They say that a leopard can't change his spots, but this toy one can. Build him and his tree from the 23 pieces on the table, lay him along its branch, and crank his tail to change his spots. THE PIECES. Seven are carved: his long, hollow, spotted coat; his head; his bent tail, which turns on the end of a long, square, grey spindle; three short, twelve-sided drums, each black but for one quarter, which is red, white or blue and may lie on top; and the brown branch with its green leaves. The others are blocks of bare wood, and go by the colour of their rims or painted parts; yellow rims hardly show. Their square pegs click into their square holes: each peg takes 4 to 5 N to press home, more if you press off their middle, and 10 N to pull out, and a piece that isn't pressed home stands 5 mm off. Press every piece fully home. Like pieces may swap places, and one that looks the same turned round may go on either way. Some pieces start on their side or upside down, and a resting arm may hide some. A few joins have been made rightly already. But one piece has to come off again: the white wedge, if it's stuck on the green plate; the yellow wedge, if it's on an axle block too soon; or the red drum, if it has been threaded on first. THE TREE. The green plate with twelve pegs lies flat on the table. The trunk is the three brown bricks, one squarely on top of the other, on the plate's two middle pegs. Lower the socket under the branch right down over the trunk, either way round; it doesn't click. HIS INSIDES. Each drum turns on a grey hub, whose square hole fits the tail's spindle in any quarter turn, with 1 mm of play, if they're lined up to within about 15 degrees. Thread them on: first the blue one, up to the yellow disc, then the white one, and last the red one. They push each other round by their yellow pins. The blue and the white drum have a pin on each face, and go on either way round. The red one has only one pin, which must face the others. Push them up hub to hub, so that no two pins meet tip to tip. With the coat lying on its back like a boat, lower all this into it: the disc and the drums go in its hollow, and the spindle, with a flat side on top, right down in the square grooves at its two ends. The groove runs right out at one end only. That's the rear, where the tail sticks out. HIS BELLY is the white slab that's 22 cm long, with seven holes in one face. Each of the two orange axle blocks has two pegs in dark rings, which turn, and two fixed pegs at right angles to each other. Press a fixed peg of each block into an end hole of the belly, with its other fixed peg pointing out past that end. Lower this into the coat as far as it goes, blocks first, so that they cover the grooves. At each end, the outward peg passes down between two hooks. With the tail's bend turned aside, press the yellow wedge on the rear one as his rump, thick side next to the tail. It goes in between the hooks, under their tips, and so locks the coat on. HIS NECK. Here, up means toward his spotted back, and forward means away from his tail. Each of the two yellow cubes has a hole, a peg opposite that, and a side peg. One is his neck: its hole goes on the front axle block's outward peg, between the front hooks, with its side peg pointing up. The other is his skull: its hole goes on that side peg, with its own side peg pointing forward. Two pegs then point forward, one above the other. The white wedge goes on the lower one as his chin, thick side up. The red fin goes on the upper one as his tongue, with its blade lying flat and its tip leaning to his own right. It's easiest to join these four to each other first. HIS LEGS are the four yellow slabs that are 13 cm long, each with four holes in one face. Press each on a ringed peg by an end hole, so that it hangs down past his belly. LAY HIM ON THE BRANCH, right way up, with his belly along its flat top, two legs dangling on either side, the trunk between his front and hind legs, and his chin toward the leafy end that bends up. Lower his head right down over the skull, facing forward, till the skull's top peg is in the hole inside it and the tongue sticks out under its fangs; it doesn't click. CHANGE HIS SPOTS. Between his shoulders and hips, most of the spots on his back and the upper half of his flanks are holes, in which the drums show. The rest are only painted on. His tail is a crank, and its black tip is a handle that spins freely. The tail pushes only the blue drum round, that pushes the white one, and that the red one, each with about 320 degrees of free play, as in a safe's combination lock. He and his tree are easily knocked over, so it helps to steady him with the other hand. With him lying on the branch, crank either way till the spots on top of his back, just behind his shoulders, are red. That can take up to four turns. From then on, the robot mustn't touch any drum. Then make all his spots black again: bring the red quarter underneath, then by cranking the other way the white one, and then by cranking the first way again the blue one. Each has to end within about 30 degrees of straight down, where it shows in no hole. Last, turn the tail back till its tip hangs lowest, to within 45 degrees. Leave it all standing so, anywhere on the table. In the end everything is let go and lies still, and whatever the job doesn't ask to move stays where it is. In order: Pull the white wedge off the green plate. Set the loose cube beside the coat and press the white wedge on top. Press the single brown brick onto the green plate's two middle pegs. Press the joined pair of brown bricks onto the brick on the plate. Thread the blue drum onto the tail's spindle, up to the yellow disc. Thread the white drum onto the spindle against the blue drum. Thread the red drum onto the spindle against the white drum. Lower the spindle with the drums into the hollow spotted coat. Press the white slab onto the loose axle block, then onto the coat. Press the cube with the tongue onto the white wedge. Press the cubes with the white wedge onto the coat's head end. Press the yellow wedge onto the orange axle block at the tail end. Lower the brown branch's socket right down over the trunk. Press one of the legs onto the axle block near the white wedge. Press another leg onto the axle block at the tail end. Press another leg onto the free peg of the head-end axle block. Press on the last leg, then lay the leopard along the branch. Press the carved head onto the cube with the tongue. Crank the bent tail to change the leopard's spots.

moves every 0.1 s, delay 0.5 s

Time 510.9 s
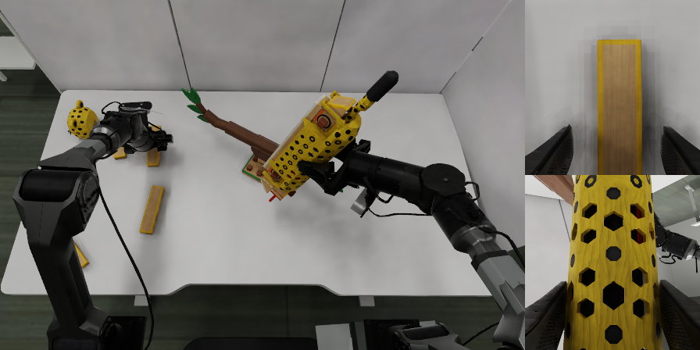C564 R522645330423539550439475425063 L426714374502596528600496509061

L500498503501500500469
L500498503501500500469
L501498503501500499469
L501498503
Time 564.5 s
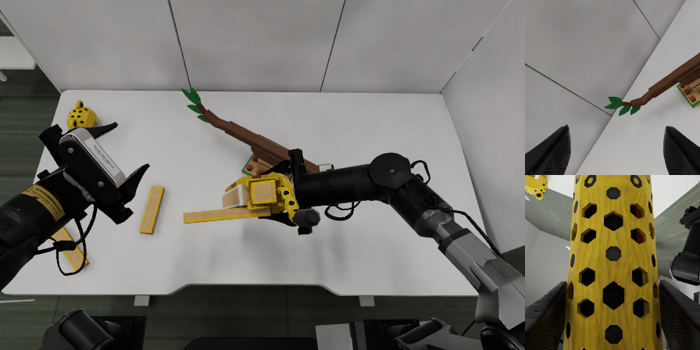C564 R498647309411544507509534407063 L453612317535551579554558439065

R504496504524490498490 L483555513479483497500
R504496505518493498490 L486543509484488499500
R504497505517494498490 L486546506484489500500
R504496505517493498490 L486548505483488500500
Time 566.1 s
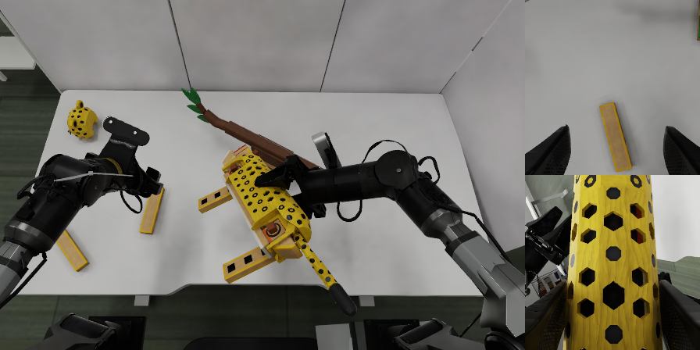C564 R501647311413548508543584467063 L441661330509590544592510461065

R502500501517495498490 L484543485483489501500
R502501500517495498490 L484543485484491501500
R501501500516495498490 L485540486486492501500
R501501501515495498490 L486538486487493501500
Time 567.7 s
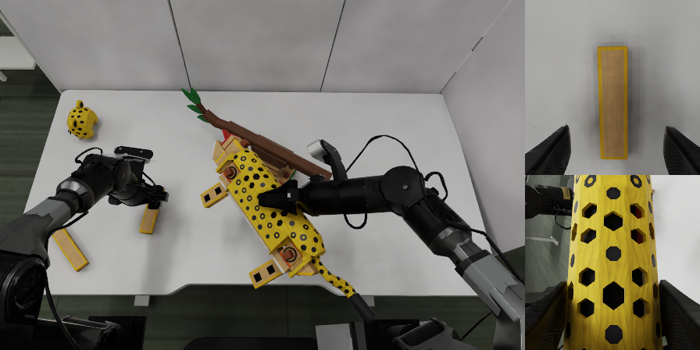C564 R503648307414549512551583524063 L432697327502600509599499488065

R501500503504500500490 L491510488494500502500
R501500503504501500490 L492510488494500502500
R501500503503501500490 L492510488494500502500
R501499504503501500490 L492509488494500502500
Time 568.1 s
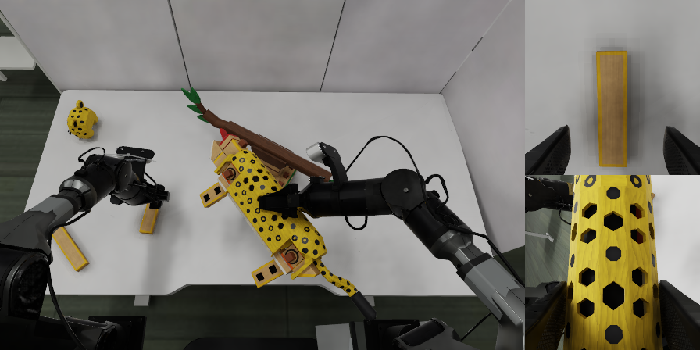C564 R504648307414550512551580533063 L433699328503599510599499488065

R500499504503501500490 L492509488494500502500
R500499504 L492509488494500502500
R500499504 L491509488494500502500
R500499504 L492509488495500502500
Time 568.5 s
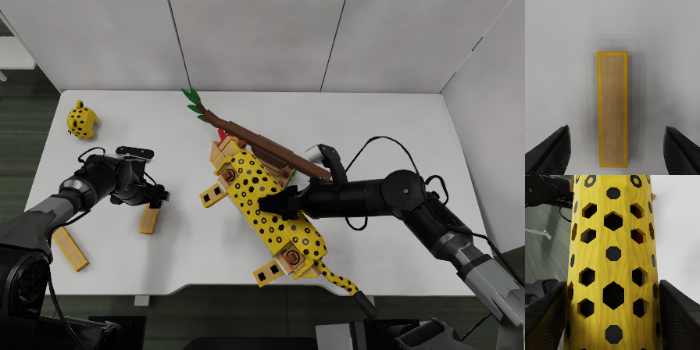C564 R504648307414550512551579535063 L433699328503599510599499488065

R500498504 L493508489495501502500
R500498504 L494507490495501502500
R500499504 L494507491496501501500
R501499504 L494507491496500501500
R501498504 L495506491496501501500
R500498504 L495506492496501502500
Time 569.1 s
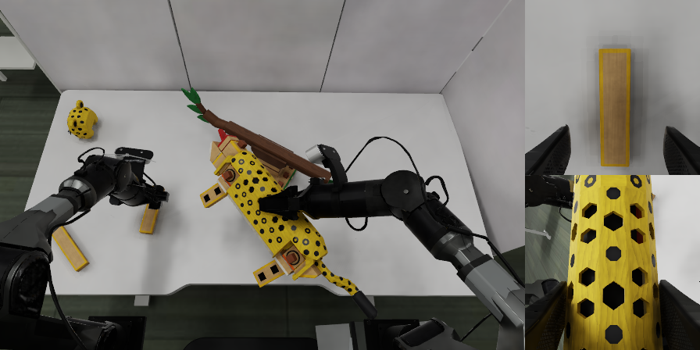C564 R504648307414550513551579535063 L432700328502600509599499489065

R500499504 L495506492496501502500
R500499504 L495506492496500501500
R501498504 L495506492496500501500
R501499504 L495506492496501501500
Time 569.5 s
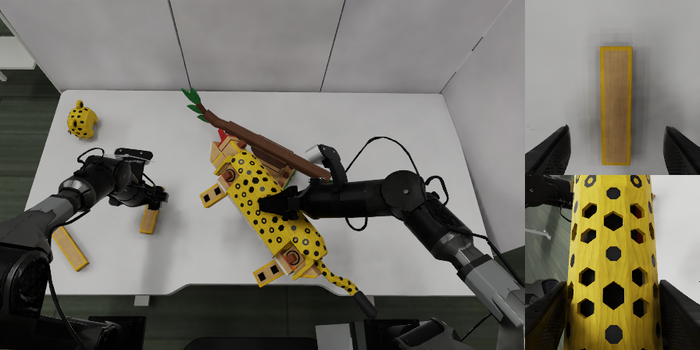C564 R504648307414550512551579536063 L432700327502600509599499489065

R500499504 L495506492496501502500
R500499504 L495506492496501502500
R500498504 L495506492496501501500
R501498504 L495506492496500501500
R501499504 L495506492496500501500
R500499504 L495517492496501501500
R500499504 L494528493496501501500
R500499504 L494525493496501501500
R501499504 L495525494497501501500
R501499504 L495523495498501501500
R500499504 L495524495498501501500
R500498504 L494520494497501502500
R500499504 L494517494497501502494
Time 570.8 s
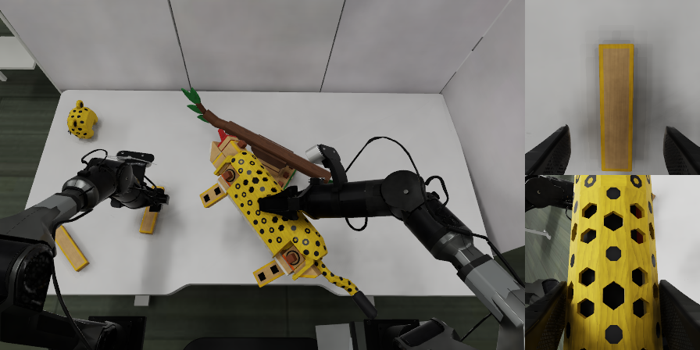C564 R504648307414550512551579536063 L431704327502600507599499489065

R501499504 L494515494497501502494
R501498504 L495515494497500501500
R500499504 L495512493497500501500
R500499503 L495512493497500501494
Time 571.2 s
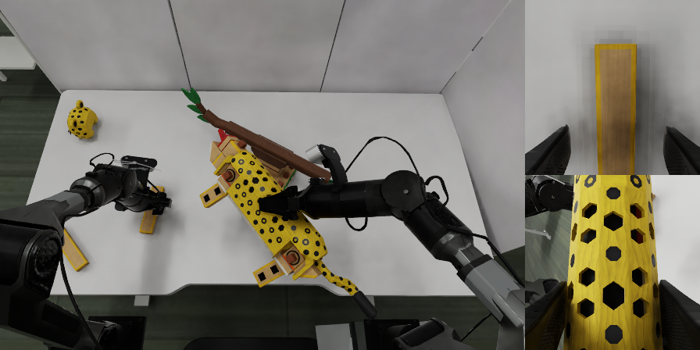C564 R504648307414550512551579536063 L431710328503600508599498489065

R500499504 L495513492497500501494
R501499504 L494514493497500501500
R501499504 L494511492497500501460
R500499504 L494508492497500501460
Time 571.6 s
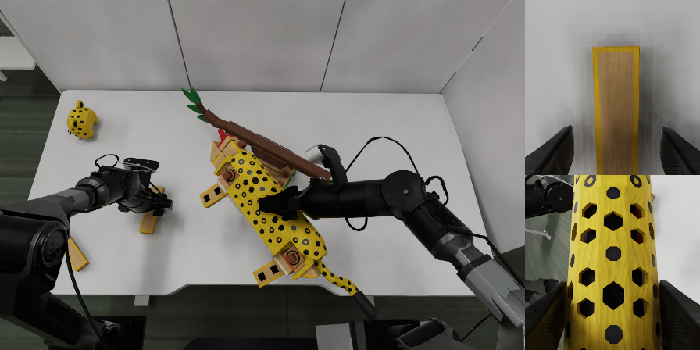C564 R504648307414550512551579536063 L431713328502600508599499488060

R500499504 L495506492497500502460
R500499504 L495506491496501502469
R501499504 L495506491496500501469
R501499504 L494506492496501501469
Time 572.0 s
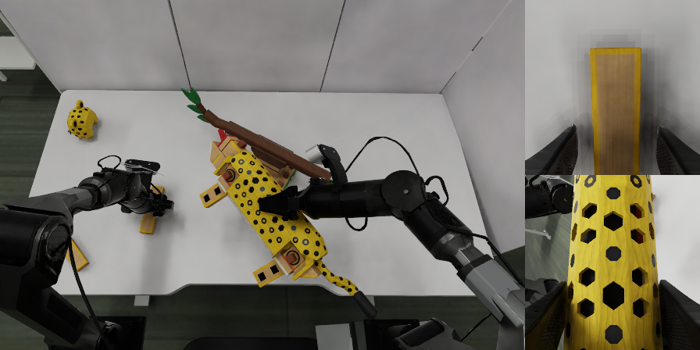C564 R504648307414550513551579536063 L431715329502600508599499488047

R500499504 L495506492497501501490
R500499504 L495506491497502502490
R500499504 L495506491496501502490
R501498504 L495506492496501501490
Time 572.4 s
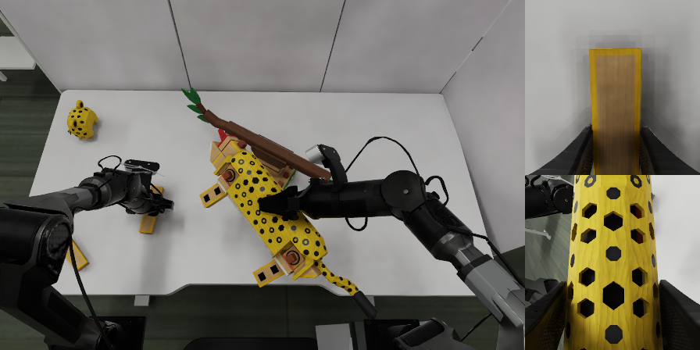C564 R504648307414550513551579536063 L431716329502600508599499489031

R501498504 L495506492497501501490
R500499504 L495506492497501501490
R500499504 L495506491496502502490
R500499504 L495506492496502502490
R500499504 L495506492497501501490
R501498504 L495506492497501501490
R501499504 L495506491496501501490
R500499504 L495506491496501501490
R500499504 L495506492497502502490
R500498504 L495506492497502502490
R501499504 L495506492496501501490
R501499504 L495506491496501501490
R500499504 L495506491497501501490
R500499504 L495506492497502501490
R500499504 L495506491496501501490
R501499504 L495506491496501502490
R501499504 L495506492497501502490
R500499504 L495506492497501501490
R500499504 L495506491496501501490
R500499504 L495506491496501501490
R501499504 L495506492497502501490
R501499504 L495492492497501502490
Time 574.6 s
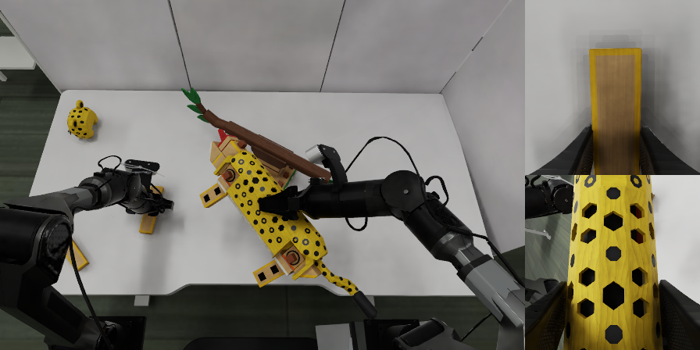C564 R504648307414550513551579536063 L431716329502600508599499489031

R500499503 L495479492497501502490
R500499503 L502460496500504500490
R500499503 L508447502503507498490
R500499502 L517440504508512495490
R500499502 L523439503510515494490
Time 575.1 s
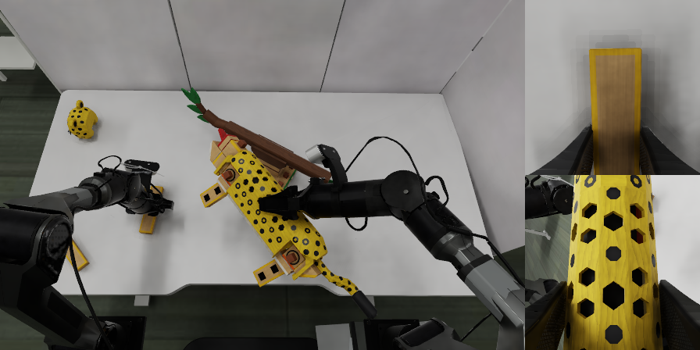C564 R504648307414550513551578536063 L431716329502600508599499489031

R500499502 L526441500511517494490
R501499502 L526444497512518494490
R500499502 L526447494512519494490
R500499502 L526448491512519494490
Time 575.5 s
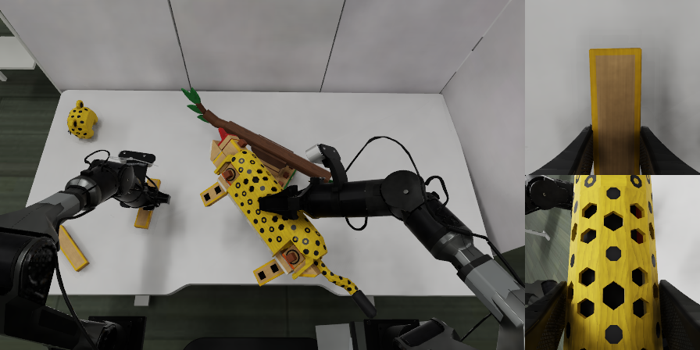C564 R504648307414550513551578536063 L432703330504599512599498486031

R500499502 L526451487512520494490
L526454484511520495490
L527459481511521495490
L527462480510522495490
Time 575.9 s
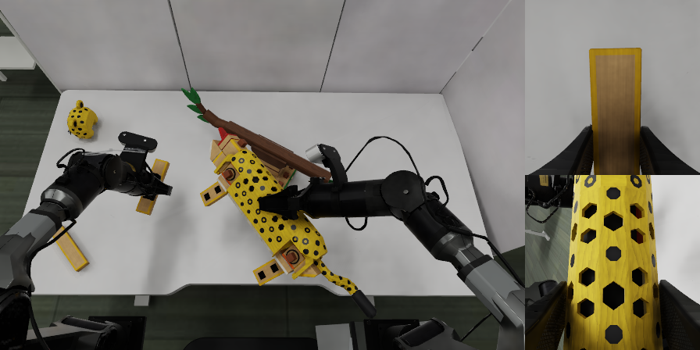C564 R504648307414550513551578536063 L440685332513596523595494471031

L526465478510522496490
L526466476509523496490
L526469475509523496490
L526472474510523496490
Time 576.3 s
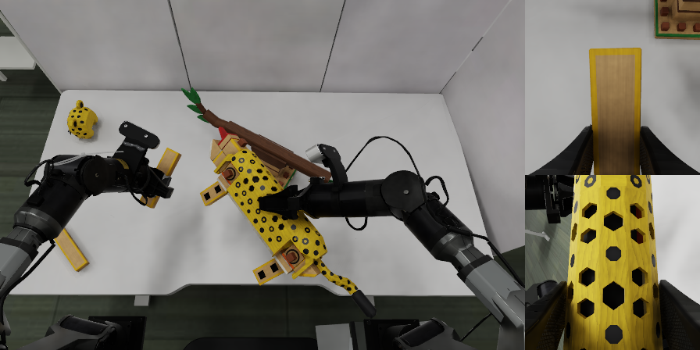C564 R504648307414550514551578537063 L450666329529589534585492448031

L526474474510522496490
L525475474510521496490
L521488484507515498490
L516500492504510499490
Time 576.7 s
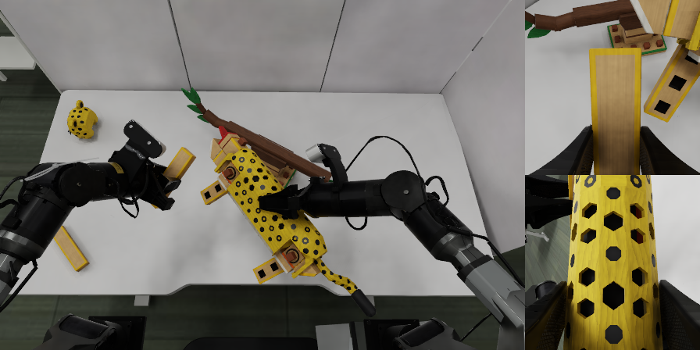C564 R504648308414550514551577537063 L459654323543583536570495429031

L511507499502505500490
L508511501501503500490
L506512501
L505512501
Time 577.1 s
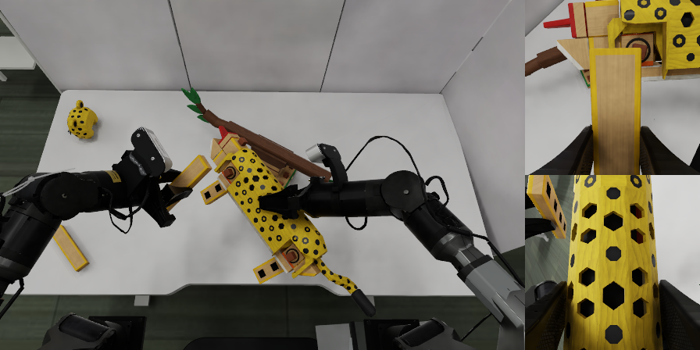C564 R504648308414550514551577537063 L468645315555576534552500415031

L504513502
L504513502
L505514502
L503512501
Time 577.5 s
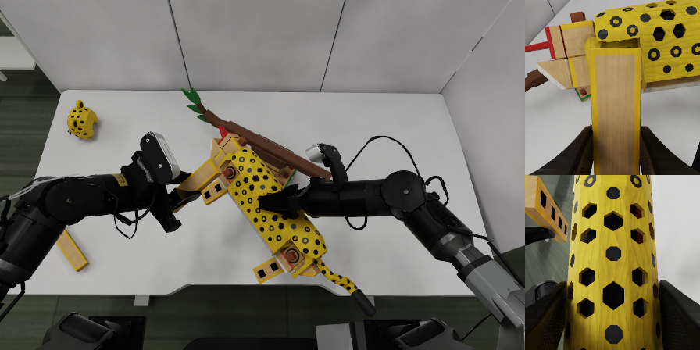C564 R504648308414550514551577537063 L472645314558574534547503412031

L502509501
L500508500
L500507499
L500507499
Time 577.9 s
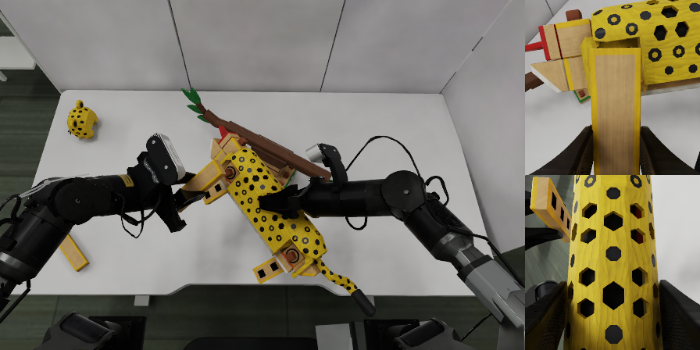C564 R504648308414550514551578537063 L473647315559574534547504412031

L500507499
L500507499
L500507499
L500507499
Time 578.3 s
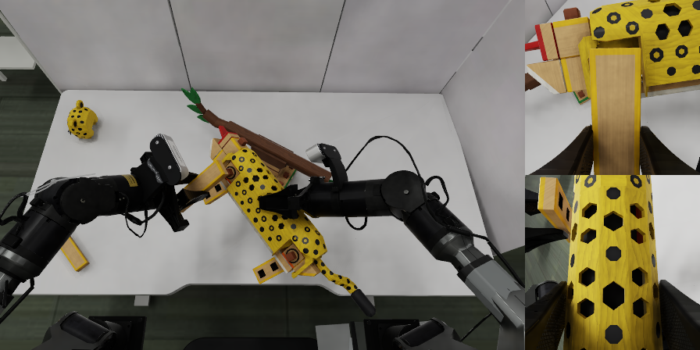C564 R504648308414550514551578537063 L474648316559574534547504412031

L500507499
L500506499
L500504499
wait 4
R498501497497499501490
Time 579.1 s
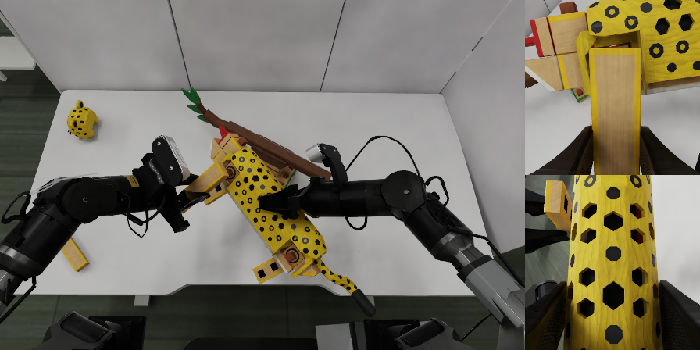C564 R504648308414550514551578537063 L474649315558574533546503411031

R496501495495499503490
R496501495495499502490
R497500496496499501490
R497500495497499500490
R497499495497499500490
R496498495
R497497496
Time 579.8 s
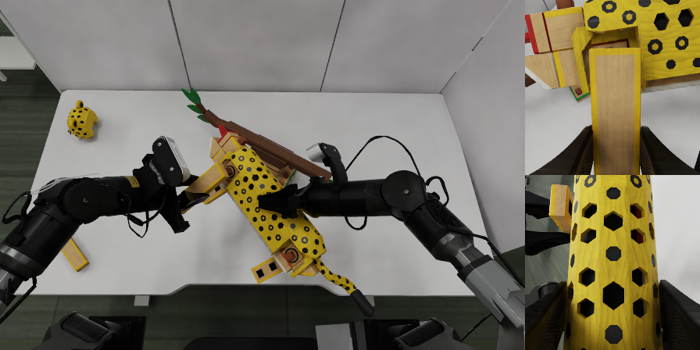C564 R503647308414548515550579536063 L474650315558575532546503411031

R498497497
R499498498
hold
R500500498
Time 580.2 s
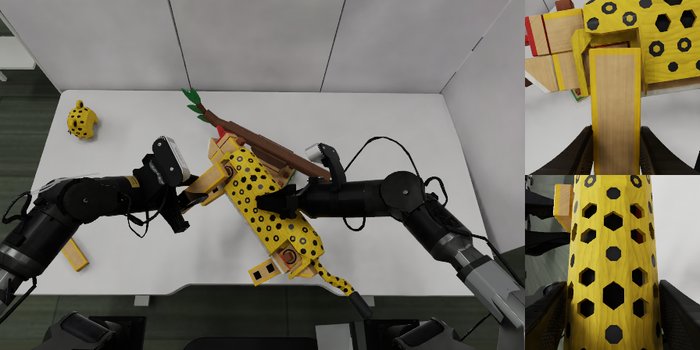C564 R502647307413548514549580534063 L474650315558575532546503411031

R500501498
R500501498
hold
hold
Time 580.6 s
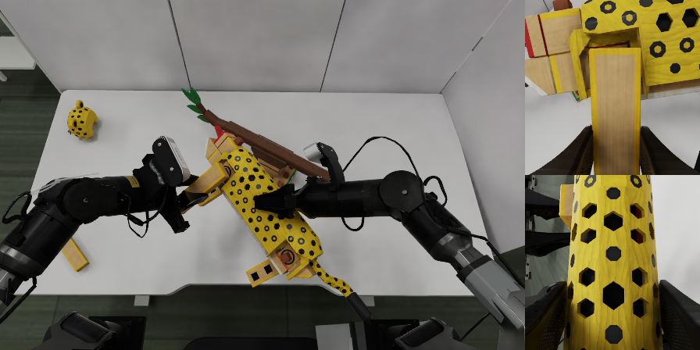C564 R502646307413547513549581534063 L474650315558575532546503411031

hold
hold
hold
hold
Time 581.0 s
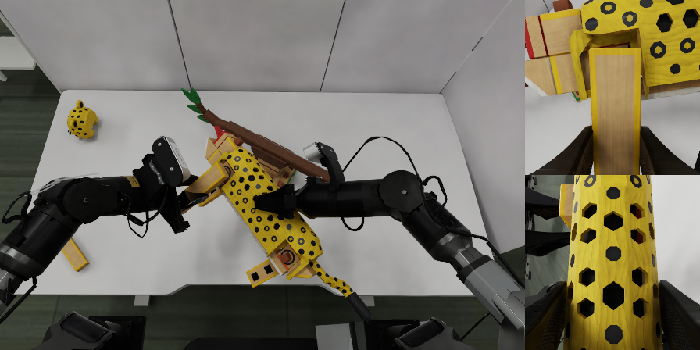C564 R502646306413548513549580534063 L474650315558575532546503411031

hold
hold
hold
hold
R500501498
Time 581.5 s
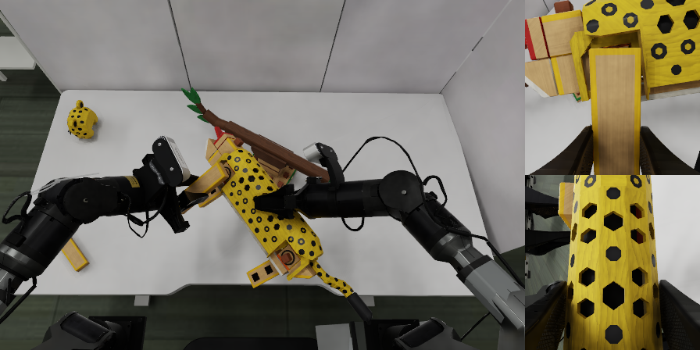C564 R502646306413548513549580534063 L474650315558575532546503411031

R499502496499499500490
R499501497
R500501498
R500501499
R500500500
R499499500
hold
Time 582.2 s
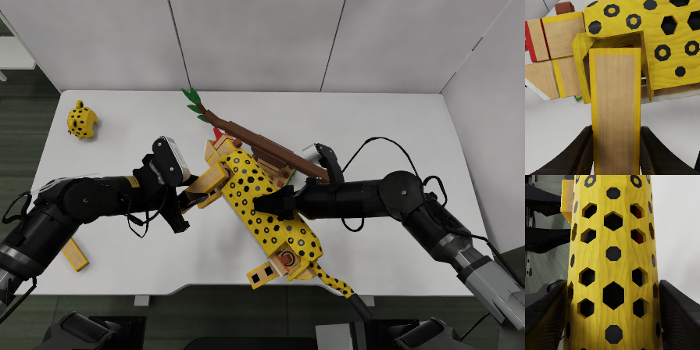C564 R501646305413548512549580534063 L474650315558575532546503411031

R499499499
R499498500
R499498500
R499497499
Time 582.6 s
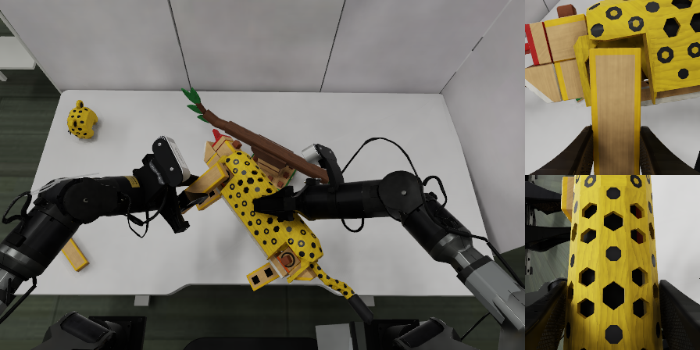C564 R501646305413548511549581534063 L474650315558575532546503411031

R498497499
R498496499
R498496500
R498496500
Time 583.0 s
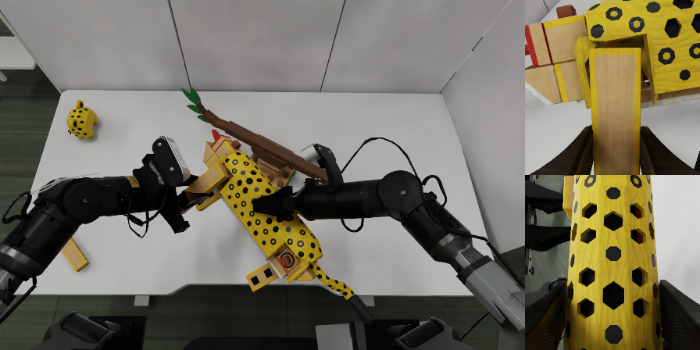C564 R501646305413548511549581533063 L474650315558575532546503411031

R499496500
R499496500
R499497500
R499497500
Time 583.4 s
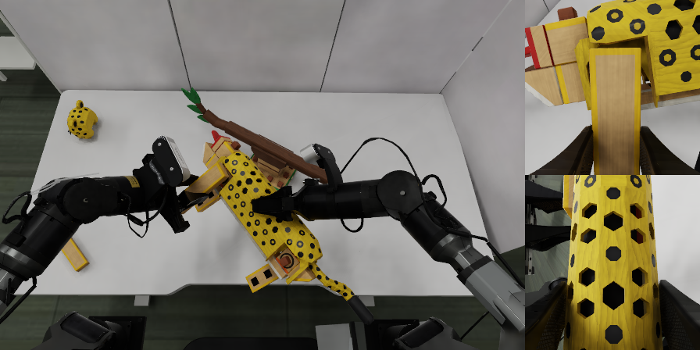C564 R501645305413549511549581533063 L474650315558575533546503411031

R499497500
R499497500
R499496500
R500499501
R500501503
R500500503
R501500503
R500499502
R500498502
R499498501
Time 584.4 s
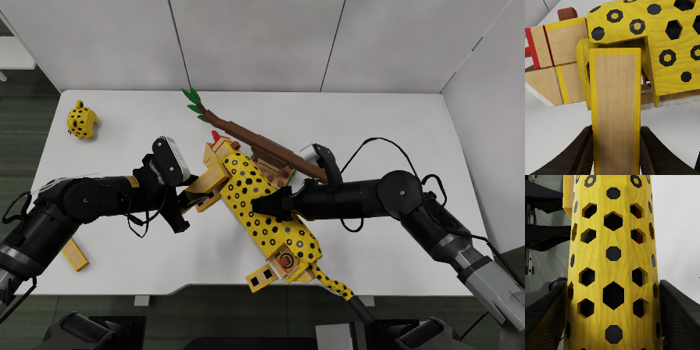C564 R501645305414549511550580533063 L474650315558575533546503411031

R499498501
R499498501
R498497501
R498496501
R498495501
R498495501
R498495501
R498496501
R498496500
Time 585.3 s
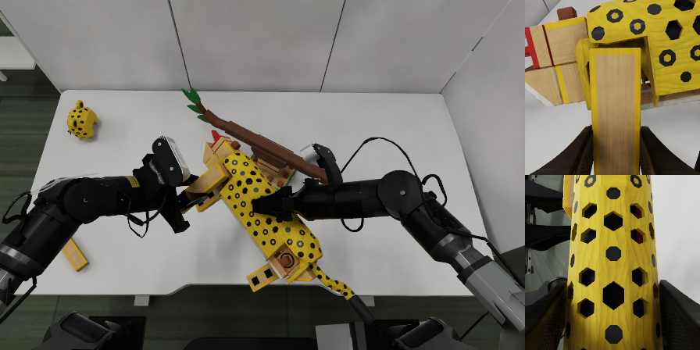C564 R501645305414549511550580533063 L474650315558574533546503411031

R498496500
R498496500
R498496500
R498496500
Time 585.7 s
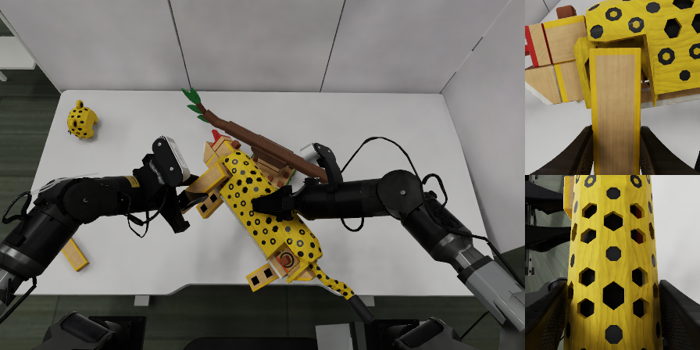C564 R501645305414549511550580533063 L474650315558574533546503411031

R498496500
R498497500
R499497500
R499497500
R499497500 L498497499
R499497500 L496494499
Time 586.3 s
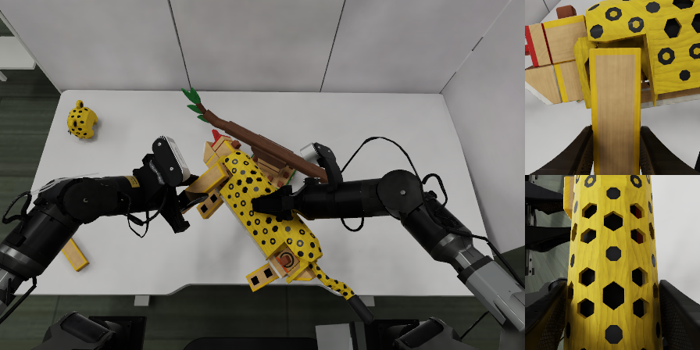C564 R501645305414549511550580533063 L474649315558574533546503411031

R499498500 L496493498500499499490
L496494496499498499490
L498496495498497497490
L499498495496495496490
L499499495496495496490
R501502500 L500499495495494496490
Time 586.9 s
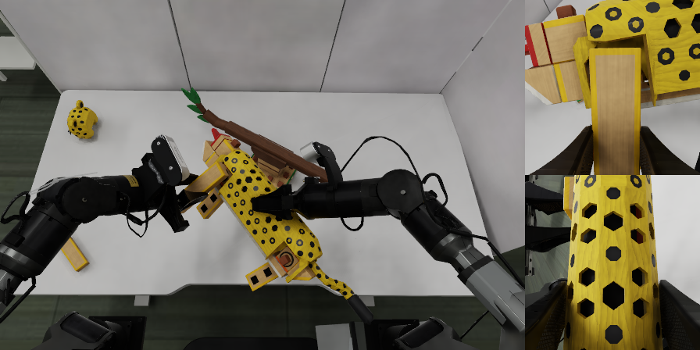C564 R501645305414549511550580533063 L474649315558574533546503411031

R501502500 L500499495496495496490
R501502501 L500498496497496496490
R501502501 L499498497498497497490
R501502501 L500498498499498498490
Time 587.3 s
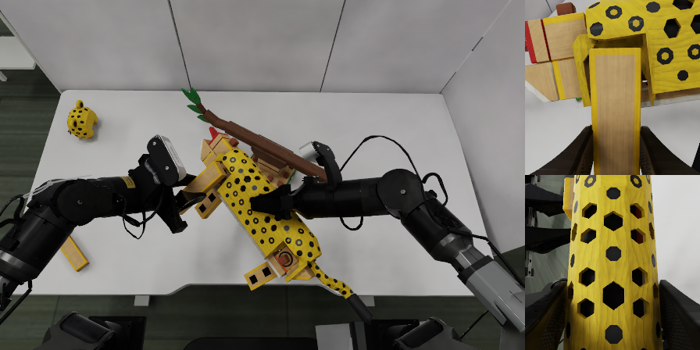C564 R500644305413548511549580534063 L473648315559574533548501412031

R502503501 L499498499
R502503501 L499497499
R502503502 L500497499
R502503502 L500497499
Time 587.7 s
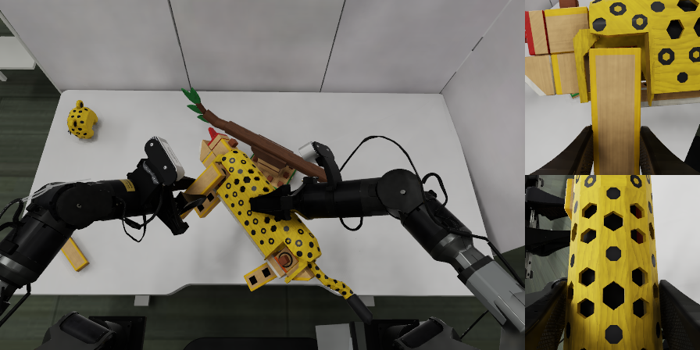C564 R500643305413548511548580534063 L473648313559574532552495415031

R502503501 L499497499
R502503501 L499497499
R502503502 L499497499
R502503502 L499497499
R502503502 L499497500
R502503502 L499498500
R502503502
R502503502
R502503502
R502503501
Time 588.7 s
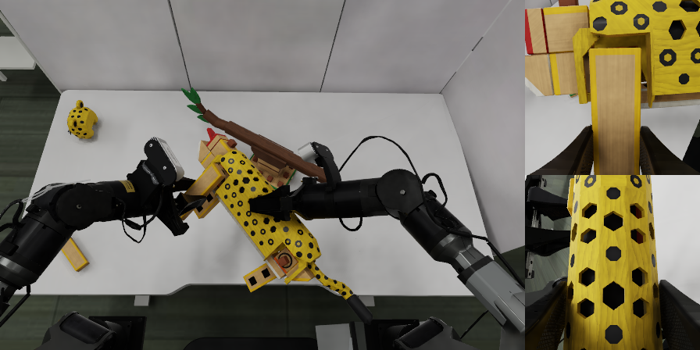C564 R500643304413548510548581535063 L473648313560573532553494415031

R502503501
R501503501
R501503500
R501503500
R501503500
R501503500
R501503500
R501503500
R501502500
R501502500
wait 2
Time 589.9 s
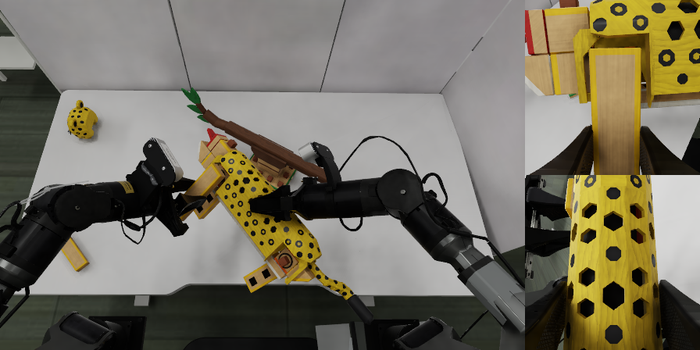C564 R500643304413548510548581534063 L473648313560573532553494415031

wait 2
R500500500
R499499499
R499498499
R498497499
R498497499
R498496499
R497495499
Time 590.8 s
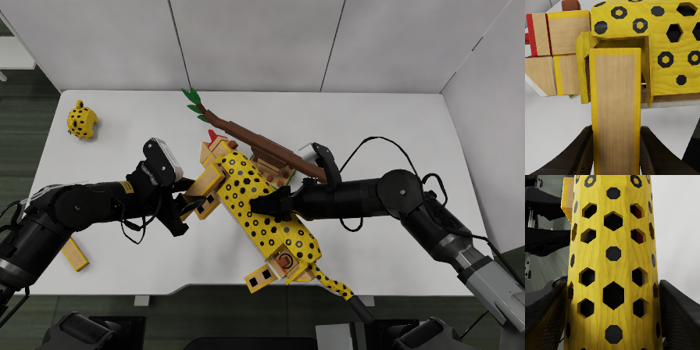C564 R500644304413548510548581534063 L473648313560573532553494415031

R497495499
R497494499
R497494500
R497494500
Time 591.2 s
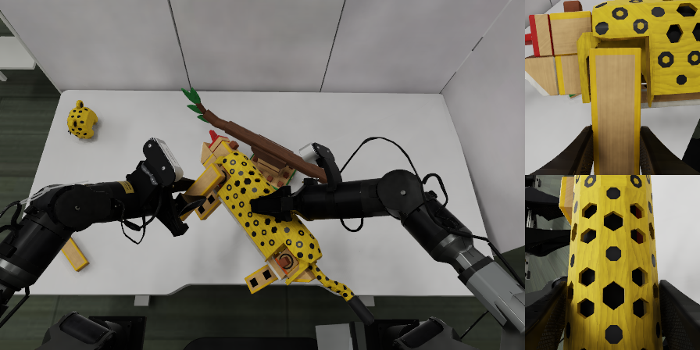C564 R500644304413548510549581533063 L473648313560573533553494415031

R497494500
R497495501
R498495501
R498495501
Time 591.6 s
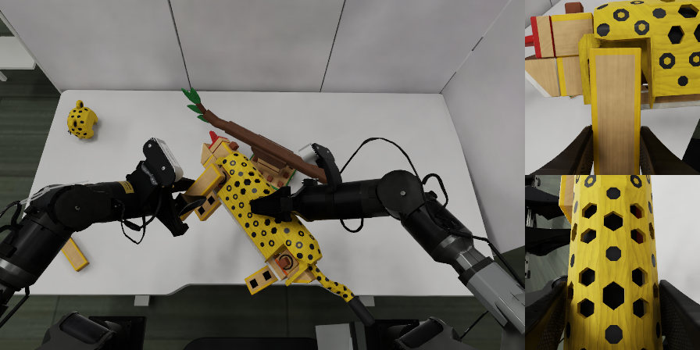C564 R500644304413549510549581532063 L473648313560573533553494415031

R498495501
R498495501
R498495501
R497495500
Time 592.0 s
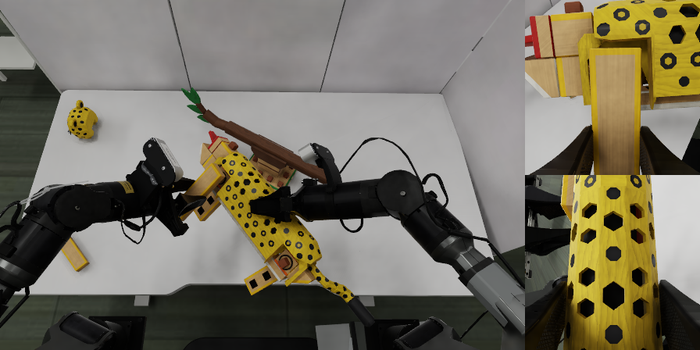C564 R500644303413549510549581532063 L473648313560573533553494415031

R498497500
R498498500
R499498500
R499498500
R498497499 L501502499
R497495498501499501490 L501503499498500501490
R495491496501499502490 L500506499
